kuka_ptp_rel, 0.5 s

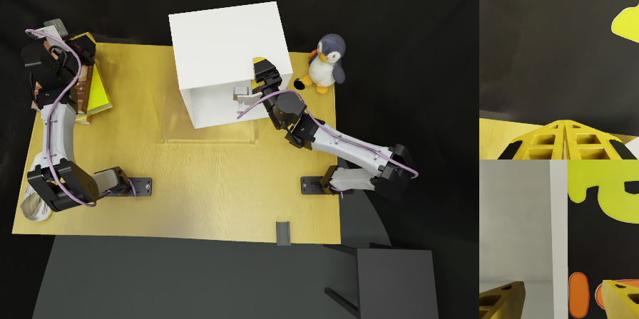R joints 57 75 53 21 33 -90, 303 -83 586, 91 41 -2, 2 1 100, 56. L joints 16 73 57 2 32 -20, 411 407 560, 94 -28 -21, -16 -88 45, 0. Camera -115 -3 1300, 20 -4 -98, -1 -100 4

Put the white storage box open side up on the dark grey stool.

R: PTP_REL {A1 0.00, A2 0.02, A3 -0.03, A4 -0.07, A5 0.01, A6 -0.24}
R: GRIP(0.0)
